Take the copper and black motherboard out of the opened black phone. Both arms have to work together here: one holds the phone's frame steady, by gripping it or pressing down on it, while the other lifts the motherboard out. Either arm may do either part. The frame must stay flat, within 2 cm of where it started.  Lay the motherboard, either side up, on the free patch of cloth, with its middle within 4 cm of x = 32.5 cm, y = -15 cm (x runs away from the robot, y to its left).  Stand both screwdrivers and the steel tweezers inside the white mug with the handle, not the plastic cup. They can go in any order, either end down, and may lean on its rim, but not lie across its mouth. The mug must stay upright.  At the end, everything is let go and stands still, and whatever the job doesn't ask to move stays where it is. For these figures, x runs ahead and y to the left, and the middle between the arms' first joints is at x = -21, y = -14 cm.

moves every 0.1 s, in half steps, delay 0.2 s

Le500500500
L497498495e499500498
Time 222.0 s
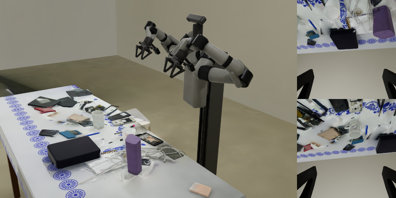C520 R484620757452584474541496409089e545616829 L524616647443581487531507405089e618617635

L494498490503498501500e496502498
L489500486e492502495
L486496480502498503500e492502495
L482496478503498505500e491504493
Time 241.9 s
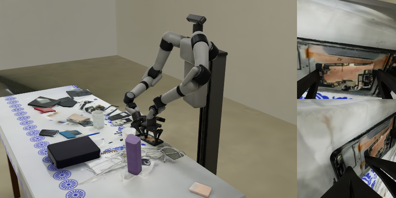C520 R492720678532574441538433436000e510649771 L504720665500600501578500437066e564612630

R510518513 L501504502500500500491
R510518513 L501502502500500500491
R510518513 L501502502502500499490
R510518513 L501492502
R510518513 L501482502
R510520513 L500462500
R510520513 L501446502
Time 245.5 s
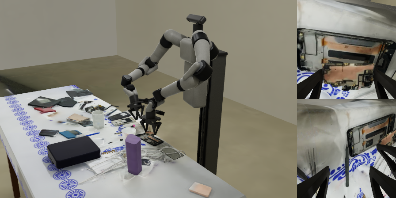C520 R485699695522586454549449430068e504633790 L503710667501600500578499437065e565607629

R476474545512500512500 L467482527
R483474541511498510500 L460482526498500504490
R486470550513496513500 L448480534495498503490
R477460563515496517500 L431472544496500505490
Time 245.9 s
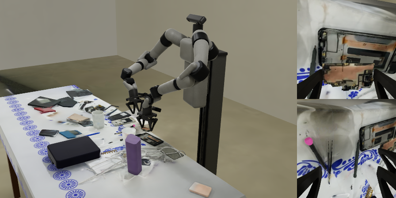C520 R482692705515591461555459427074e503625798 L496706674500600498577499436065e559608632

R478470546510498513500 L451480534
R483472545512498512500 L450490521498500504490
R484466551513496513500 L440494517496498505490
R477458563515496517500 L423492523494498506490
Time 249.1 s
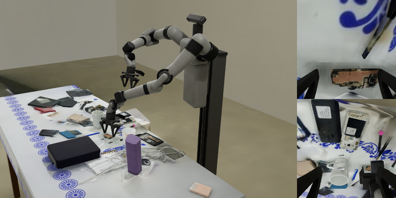C520 R467666742485598488568501426074e511593815 L441719683490599489575500434076e523625676

L500450484500504500460
L501458483500510500460
L514476501501520497460e513494467
L523488512503526493476e512500474
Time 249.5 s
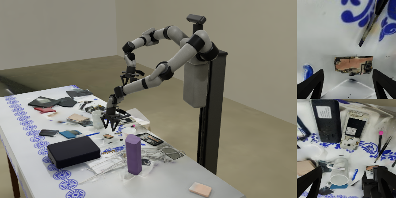C520 R467666742485598488568501426074e511593815 L442710682490599490573500432042e523618672

L527494514505530492492
L530496510505530492500
L518498506502518496500
L510494508503516498500
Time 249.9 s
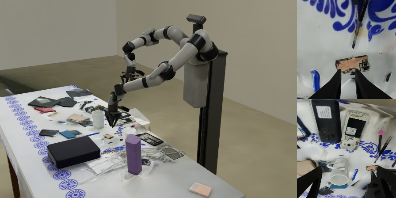C520 R467666742485598488568501426074e511593815 L447708685494600494558498418018e524617667

L512494512505518497500
L510496508503514498500
L505502504500508500500
L508508505500506500500
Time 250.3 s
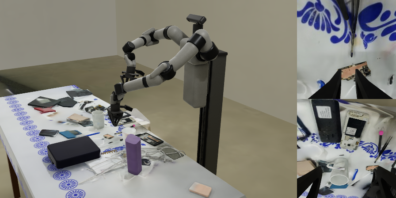C520 R467666742485598488568501426074e511593815 L450707687496600497549500413018e524616667

L510510508503506501500
L508510509503506501500
L508512505
L509514507
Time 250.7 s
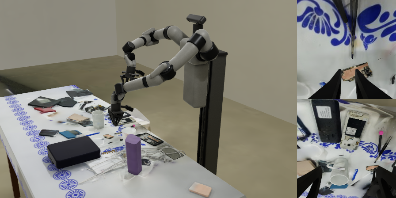C520 R467666742485598488568501426074e511593815 L450708688495600497546500411018e525616666

L510516508
L506512506
L501506502
L500504500
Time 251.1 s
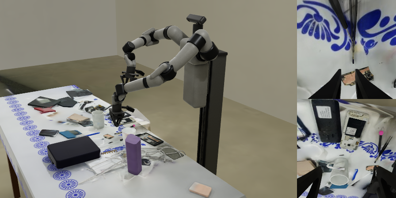C520 R467666742485598488568501426074e511593815 L452709689495600497545500411018e525617666

L500504500
L500504500
L498504501
L498504501
L501504502
L502504499
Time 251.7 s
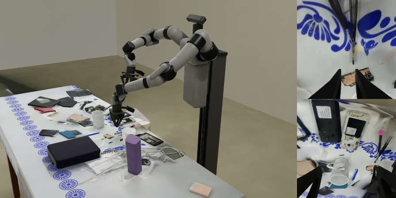C520 R467666742485598488568501426074e511593815 L452709688495600497544499410018e525617666

hold
L501504502
L501504502
L501504502
hold
L501504502
hold
L501504502
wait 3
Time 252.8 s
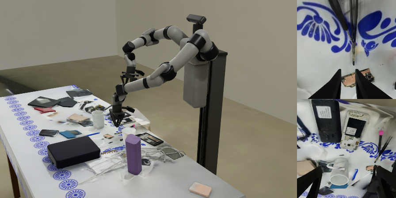C520 R467666742485598488568501426074e511593815 L452710689495600497545500410018e525618666

hold
L503508498
L505514497501498497500
L510526494
L512534493502496499500
L511530503
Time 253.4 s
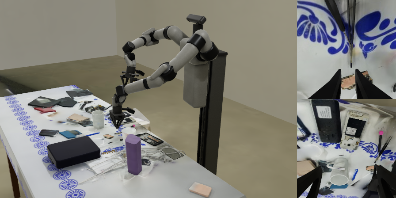C520 R467666742485598488568501426074e511593815 L452713686496600496547499412018e525619666

L507524503
L501516502
L500514507
L500512507
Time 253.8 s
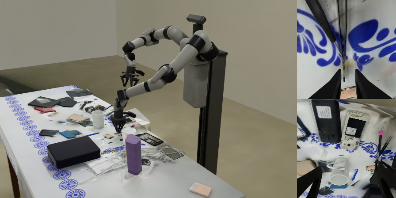C520 R467666742485598488568501426074e511593815 L454718685496600497547499412018e525621668

L500512507
L501506506502500499482
L502502508502500499482
L501498506502500499494
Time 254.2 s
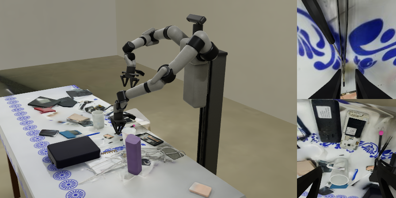C520 R467666742485598488568501426074e511593815 L454721685495600497548499412006e525622670

L500498504
L500498504
L500498504
L500488504
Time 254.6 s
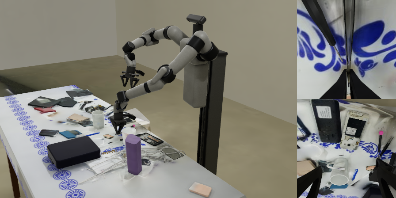C520 R467666742485598488568501426074e511593815 L454721686496600497548500412004e525622669

L500478504
L500450507499504503497
L493424497496502505497
L495420503495506510497
L498428508491510517497
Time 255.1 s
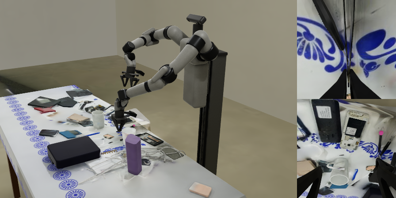C520 R467666742485598488568501426074e511593815 L456714690496600499546501411004e527619664

L509436523489514525497
L512436528489516528497
L514434531487520529497
L507426531485520533497
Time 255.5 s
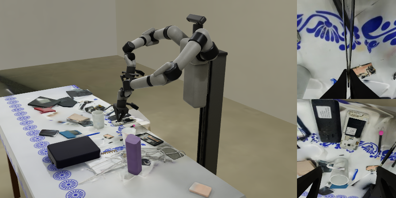C520 R467666742485598488568501426074e511593815 L457701695480598495538503408004e532613654

L508430533486518532497e524474469
L510438532489516528497e521480476
L510454520490512522497
L509462515491510517497
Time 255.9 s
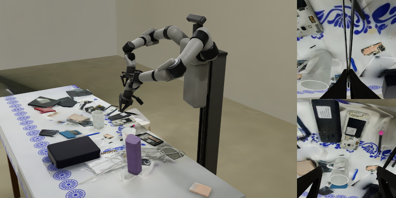C520 R467666742485598488568501426074e511593815 L458688703458590492525503403004e536607648

L503470510493506511497
L502478508495504508497
L504490502
L504496500
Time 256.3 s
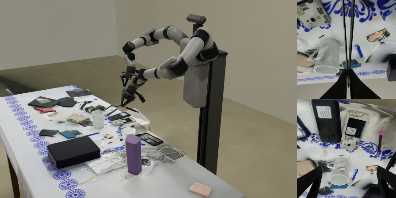C520 R467666742485598488568501426074e511593815 L459683705450586491520501402004e538605646

L501496497
L500496500
L500496500
L500496500
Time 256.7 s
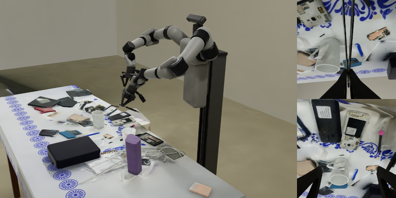C520 R467666742485598488568501426074e511593815 L459683705449586490520501402004e538605646

L502496499
L502496499
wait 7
L492496502499502503497
L483492503500504507497
L463482508499510514497
L448476510501514521497
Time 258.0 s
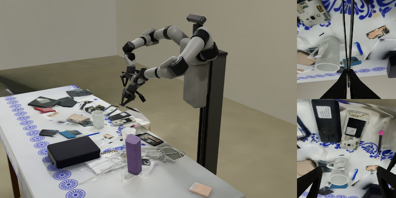C520 R467666742485598488568501426074e511593815 L458682705447584490519500402004e538605646

L435470511499518526497
L430468516500520528497
L445474514501514521497
L445472514501514521497
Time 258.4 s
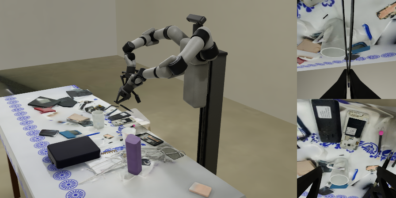C520 R467666742485598488568501426074e511593815 L447677707433575496507502400004e536604648

L438468517501518525497
L443470511502514522497
L444472512502514522497
L437470519501518525497
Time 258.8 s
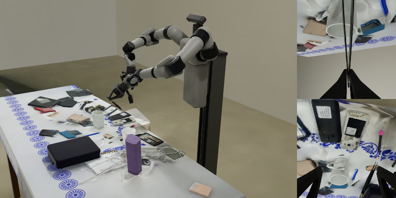C520 R467666742485598488568501426074e511593815 L437672709423564503497502400004e534605651

L445474514501514521497
L447476516502512522497
L440478520503514528497
L452484513503508521497
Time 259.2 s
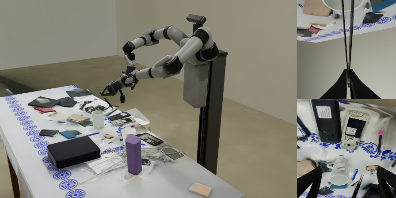C520 R467666742485598488568501426074e511593815 L426666711414550512486499401004e531606654

L463494513504504519497
L458494516506504525497
L462500514506502522497
L473512509505500516497
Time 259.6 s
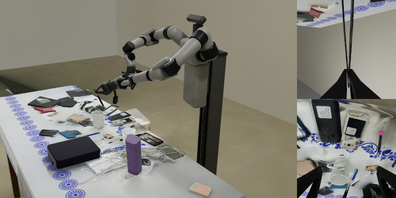C520 R467666742485598488568501426074e511593815 L415662713407533516482498402004e528610659

L486530511503502510497
L492546507
L501560506
L505562504
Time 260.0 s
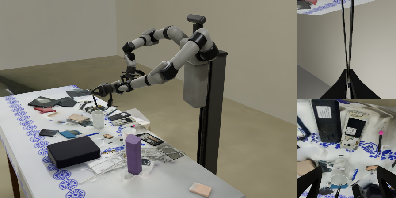C520 R467666742485598488568501426074e511593815 L412666714405525517481497402004e527616665

L509564507e493520539
L512568509e492518545
L512564509
L512556512
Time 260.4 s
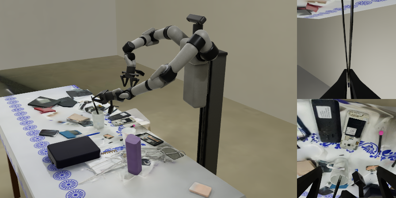C520 R467666742485598488568501426074e511593815 L413679714405525517482497402004e526622671

L512546512
L509534507e496508535
L503514505503500501517e495498526
L499500505503500501517
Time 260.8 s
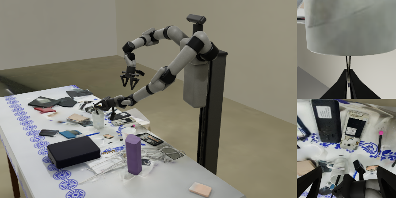C520 R467666742485598488568501426074e511593815 L416688715405526517482498402004e526625677

L499496505503500501514
L499500503
hold
hold
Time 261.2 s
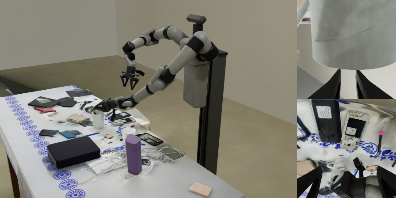C520 R467666742485598488568501426074e511593815 L416689715405525517482499402019e526625679

hold
L509496499
L519492496
L541484491
L557480475498498497500
L561484466497498490500
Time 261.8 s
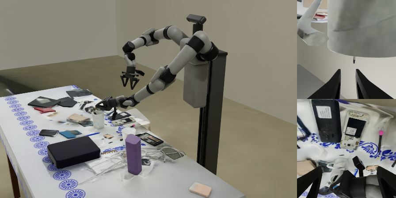C520 R467666742485598488568501426074e511593815 L420686718405524519480500402019e527623673

L553486461493498485500
L552492459493498476500
L557498463492498467500
L553500461494494464500
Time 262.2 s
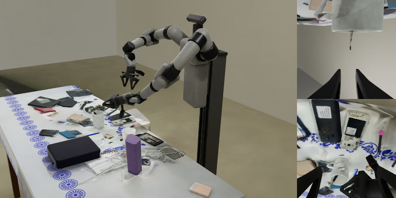C520 R467666742485598488568501426074e511593815 L433683713409537519480501402019e531613659

L553502461496492463500
L544510469501488462500
L534514475504482465500
L523516484508480467500
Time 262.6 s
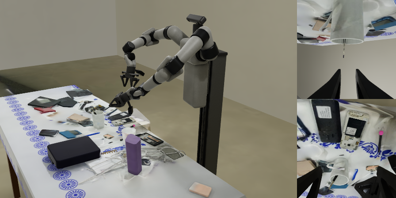C520 R467666742485598488568501426074e511593815 L442684707419557514485504401019e534605652

L523516491511480468500
L522516489511478468500
L523518488511478468500
L523518491511478468500
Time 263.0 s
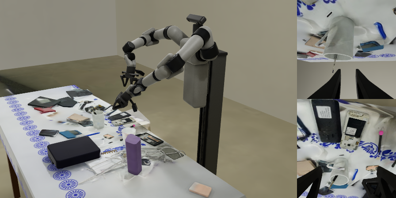C520 R467666742485598488568501426074e511593815 L446687705432573508502512401019e534602651

L523520491511478468500
L523522491511478468500
L523526488510478466500
L524524490512478465500
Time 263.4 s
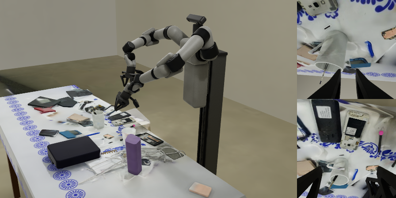C520 R467666742485598488568501426074e511593815 L450690703448585504521518404019e534602651

L522520494513480467500
L523520496513480467500
L525522494511478468500
L525522494511478468500
